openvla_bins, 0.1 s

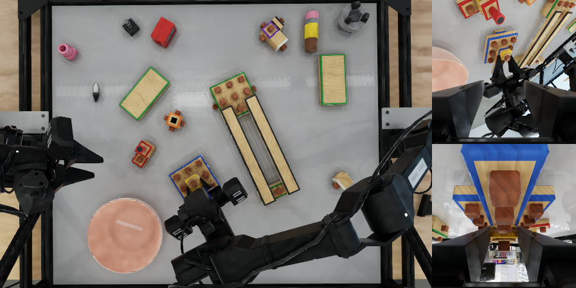R -47 101 659, -38 -59 71, -84 54 0, 31. L -233 43 522, 73 12 67, 58 -64 -51, 45. Camera 716, -1 -1 -100

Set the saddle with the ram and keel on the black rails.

129 128 120 128 128 128 0 128 128 128 128 128 128 145
